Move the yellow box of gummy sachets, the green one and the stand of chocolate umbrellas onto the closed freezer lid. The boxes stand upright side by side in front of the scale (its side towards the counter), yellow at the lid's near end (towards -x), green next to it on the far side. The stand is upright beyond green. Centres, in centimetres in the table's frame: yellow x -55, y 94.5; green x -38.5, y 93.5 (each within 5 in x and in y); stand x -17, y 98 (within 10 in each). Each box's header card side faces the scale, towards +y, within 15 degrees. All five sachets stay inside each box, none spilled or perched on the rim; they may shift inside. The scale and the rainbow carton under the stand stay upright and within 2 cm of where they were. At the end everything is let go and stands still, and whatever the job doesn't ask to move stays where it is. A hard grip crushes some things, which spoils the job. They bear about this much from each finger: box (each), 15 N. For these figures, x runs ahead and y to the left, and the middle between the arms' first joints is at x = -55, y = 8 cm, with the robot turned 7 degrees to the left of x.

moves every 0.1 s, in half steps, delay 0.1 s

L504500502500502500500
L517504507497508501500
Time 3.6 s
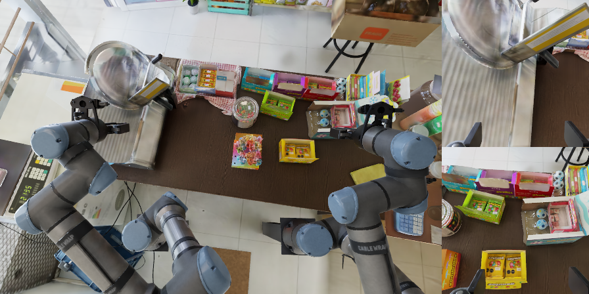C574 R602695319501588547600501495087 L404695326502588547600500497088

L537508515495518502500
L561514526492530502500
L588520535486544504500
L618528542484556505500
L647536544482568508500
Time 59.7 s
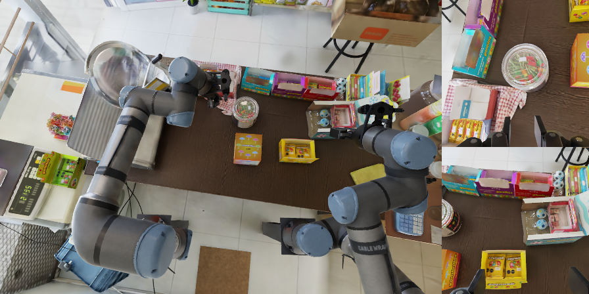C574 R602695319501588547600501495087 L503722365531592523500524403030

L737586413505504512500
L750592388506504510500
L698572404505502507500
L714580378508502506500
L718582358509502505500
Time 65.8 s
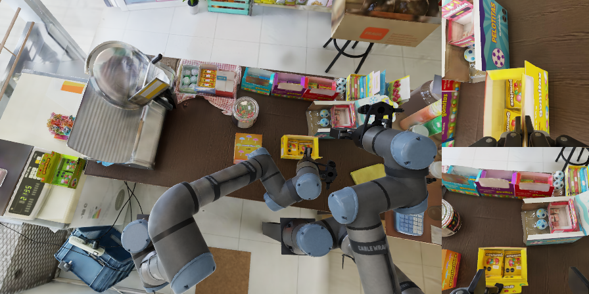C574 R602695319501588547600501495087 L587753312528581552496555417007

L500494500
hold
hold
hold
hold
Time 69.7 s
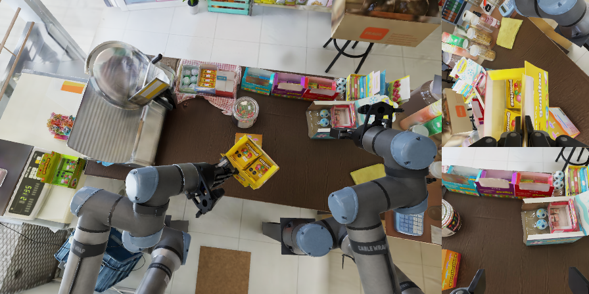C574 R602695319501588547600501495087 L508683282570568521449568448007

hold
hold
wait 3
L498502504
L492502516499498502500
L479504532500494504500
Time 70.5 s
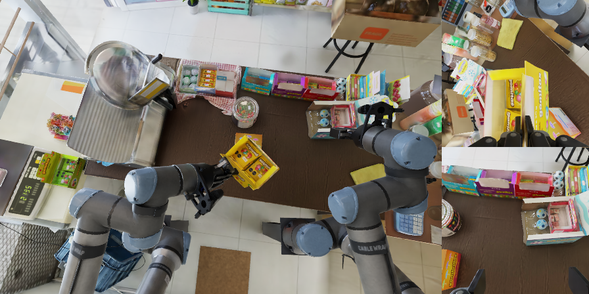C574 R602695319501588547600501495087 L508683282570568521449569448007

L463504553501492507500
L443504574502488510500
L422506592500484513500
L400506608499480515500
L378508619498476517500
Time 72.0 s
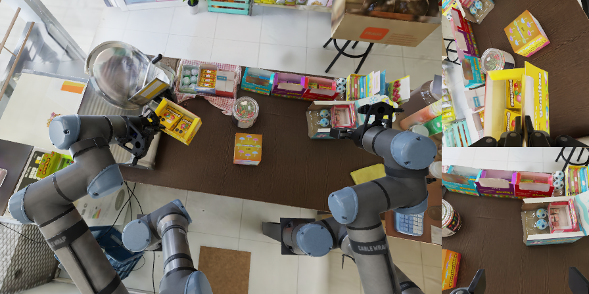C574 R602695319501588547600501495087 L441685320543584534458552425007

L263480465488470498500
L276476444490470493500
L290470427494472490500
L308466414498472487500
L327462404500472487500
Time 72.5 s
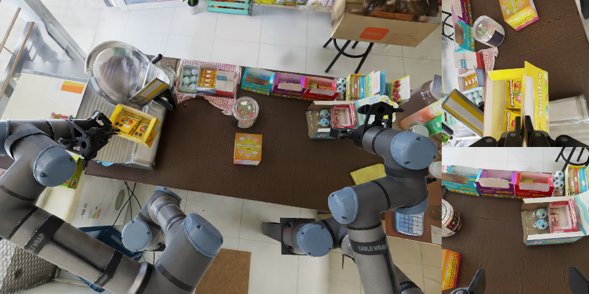C574 R602695319501588547600501495087 L407682313539585536472548417007

L345458395504472484500
L364454394508472484500
L381450391513474484500
L398448394515474485500
L413448399518476487500
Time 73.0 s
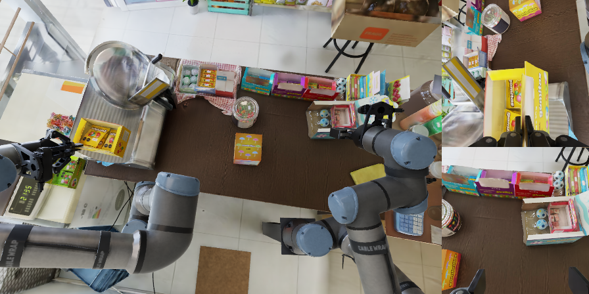C574 R602695319501588547600501495087 L385675298540580545488553416007

L428448405519476490500
L440448413520478492500
L449450421519480494500
L458454430519482494500
L467458439518484496500
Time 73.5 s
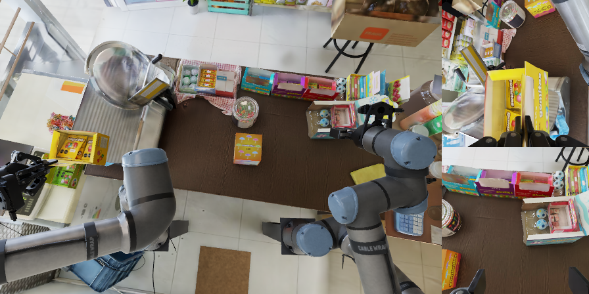C574 R602695319501588547600501495087 L375668285538573557500561421007

L473464449515486497500
L480472460513488498500
L485480472509492500500
L492488482504494500500
L495492488
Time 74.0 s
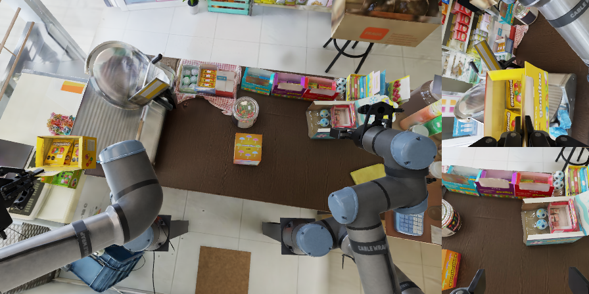C574 R602695319501588547600501495087 L371663279535568564506567426007

L498496495
L499498497
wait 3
L495504493500504500500
L480516478498512504500
L455534456496526507500
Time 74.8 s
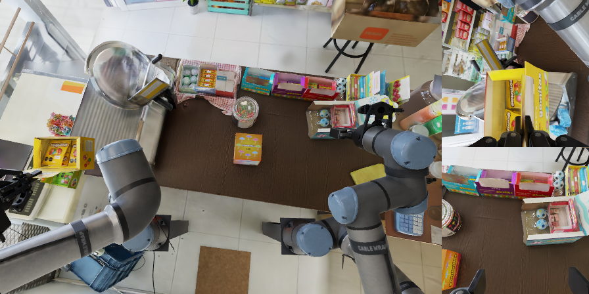C574 R602695319501588547600501495087 L371663278535568564506567426007

L423560432495544513500
L387590410492562519500
L351624393490580522500
L317658389491594525500
L349632413492576519500
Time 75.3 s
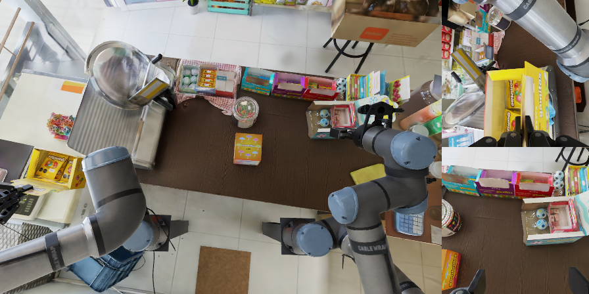C574 R602695319501588547600501495087 L356675265545574550479563426007

L328656420492586519500
L308684432492594519500
L344652449494576515500
L320686459493588517500
L306714474494596515500
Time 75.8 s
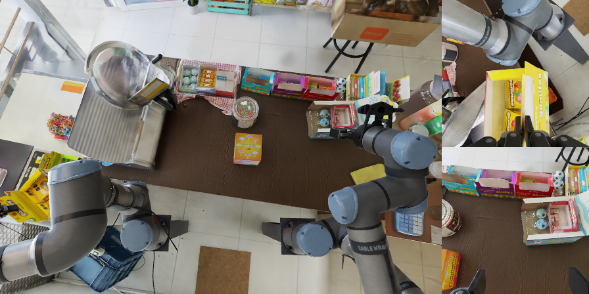C574 R602695319501588547600501495087 L330699254554580525443557441007

L343676484495578513500
L326704498494588511500
L324722515494594511500
L360680516494576506500
L357700530494580506500
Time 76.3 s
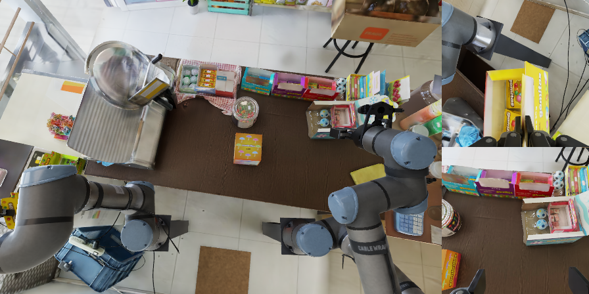C574 R602695319501588547600501495087 L303729252554584497418551472007

L364706543493580505500
L368714552493582505500
L400668544494564503500
L415654545495558502500
L433630541496548500500
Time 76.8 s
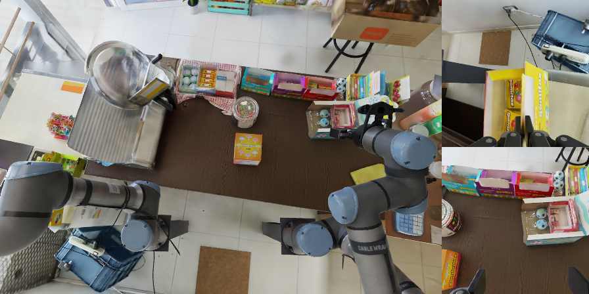C574 R602695319501588547600501495087 L285757258546585474412548503007

L450602535496538500500
L466572525496526500500
L482544517498516499500
L491524509498510499500
L497512505
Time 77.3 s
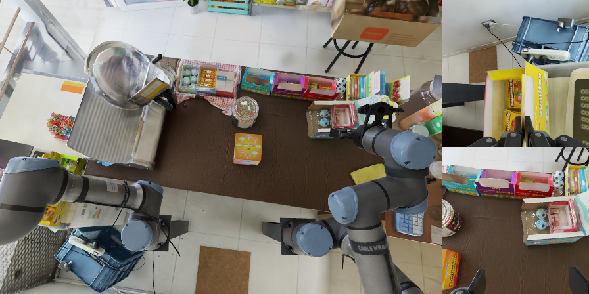C574 R602695319501588547600501495087 L279769262541585466414548516007

L498506504
L499504502
hold
hold
hold
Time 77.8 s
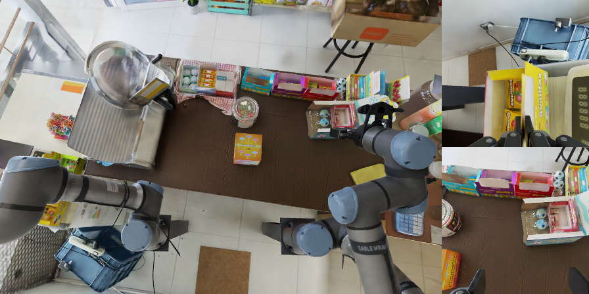C574 R602695319501588547600501495087 L278770262541584465414549517007

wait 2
L498510499
L496522500
L493534501
L493540501
L493536501
L496530500
L498522499
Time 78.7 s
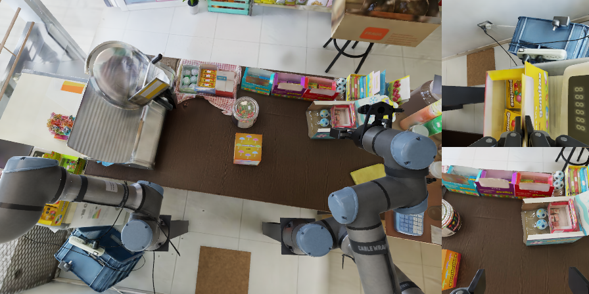C574 R602695319501588547600501495087 L277775262541584465414549517007

L500518500
L500512500500498500523
L500508500500498500523
L500506500500498500523
L500504500500500500523
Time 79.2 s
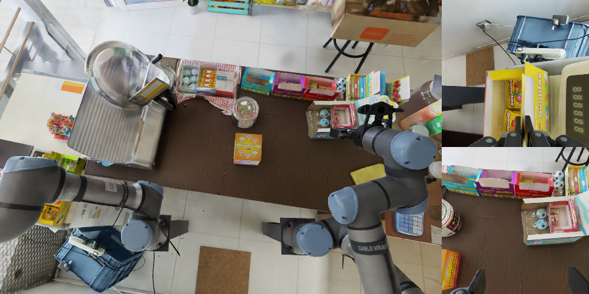C574 R602695319501588547600501495087 L277777263541584465414549517020

L501502498500500500510
hold
hold
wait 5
L495488504502500505540
L493476510502500508540
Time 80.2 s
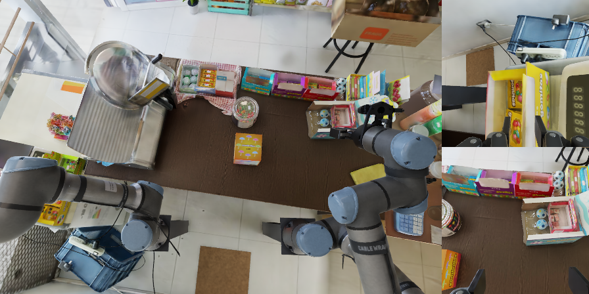C574 R602695319501588547600501495087 L277777262541584465414549517030

L489468512502500513540
L487460516504502514540
L490468515503502511540
L488466514502502513530
L488466514502502513518
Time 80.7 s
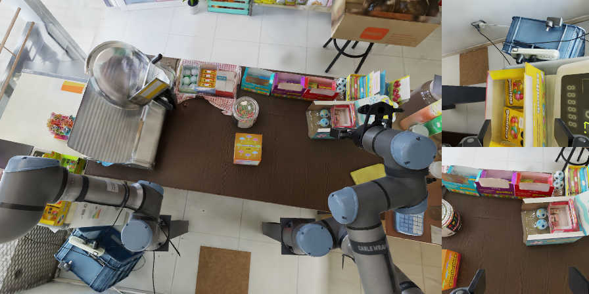C574 R602695319501588547600501495087 L275772264536587466412543518070

L487462516504502514518
L486460518503502515507
L490468515503500511500
L492478511502500508500
L496486507
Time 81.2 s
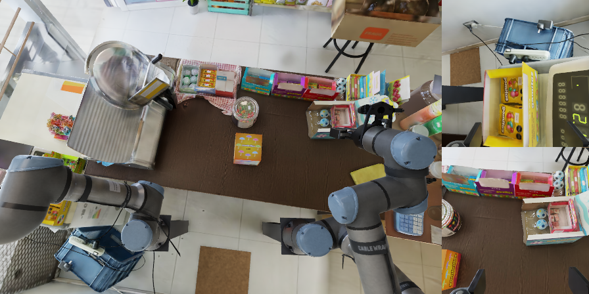C574 R602695319501588547600501495087 L274767266530590467409537519088

L497492505
L498496504
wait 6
L509478514503498504500
L534420552511496513500
L570350598524492522500
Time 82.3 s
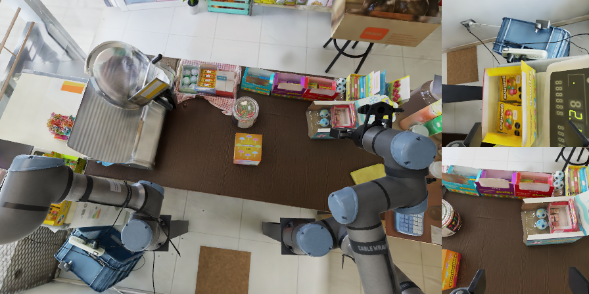C574 R602695319501588547600501495087 L274764267528591469408535519088

L611290636534490529500
L599320616530492525500
L614316617534492525500
L601350595528494519500
L578394566522496514500
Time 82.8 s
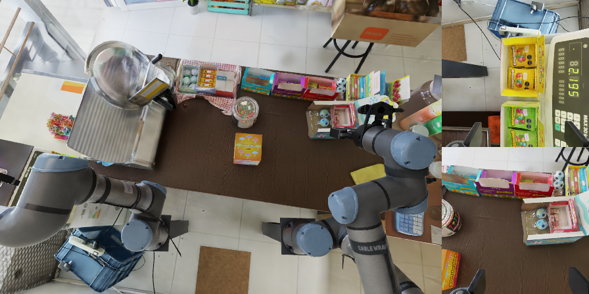C574 R602695319501588547600501495087 L287737285516597484404519519088

L553432542513498509500
L529466522507498504500
L515486510
L509496505
L506500501
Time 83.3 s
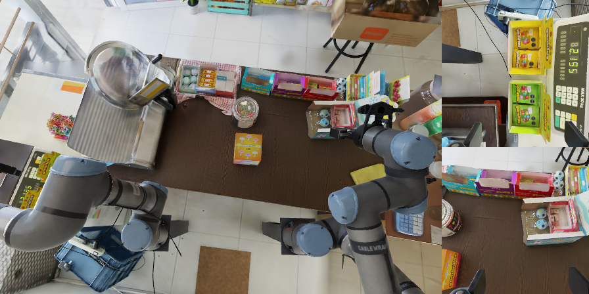C574 R602695319501588547600501495087 L293729290512599490403514519088

L503500499
hold
hold
hold
hold
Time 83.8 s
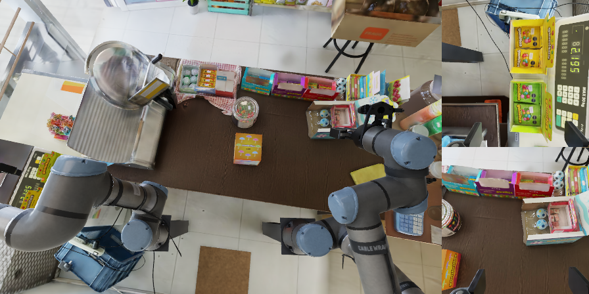C574 R602695319501588547600501495087 L294729290513599490403514519088

hold
hold
hold
hold
hold
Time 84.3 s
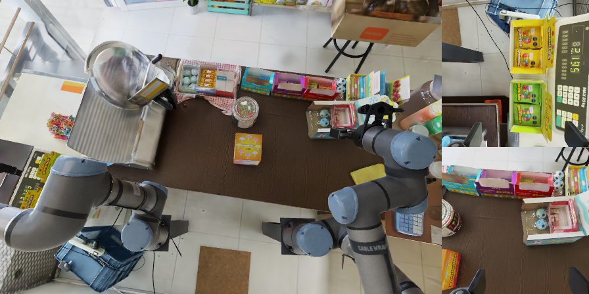C574 R602695319501588547600501495087 L294729290513599490403514519088

hold
hold
hold
hold
hold
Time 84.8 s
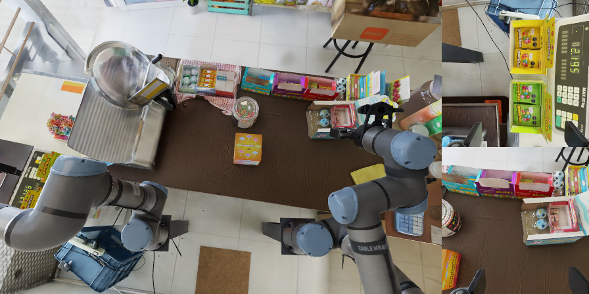C574 R602695319501588547600501495087 L294729290513599490403514519088

done
